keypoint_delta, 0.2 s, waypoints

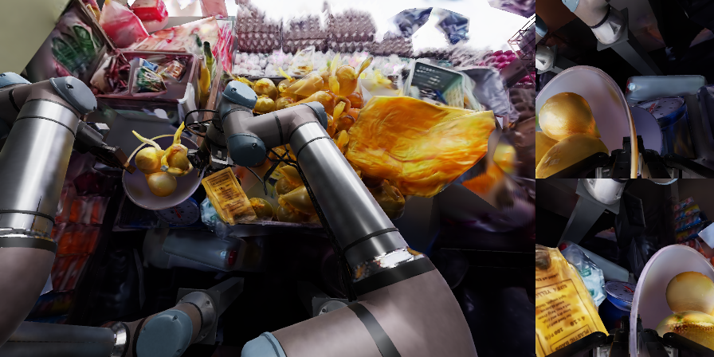R -241 577 258, -55 79 -28, -82 -57 0, 8. L -482 567 269, 45 83 -31, -87 50 7, 8. Camera 817, -3 93 38, 100 4 0

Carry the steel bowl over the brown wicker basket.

R522491506493495502506504502 L524493508508496499494504501
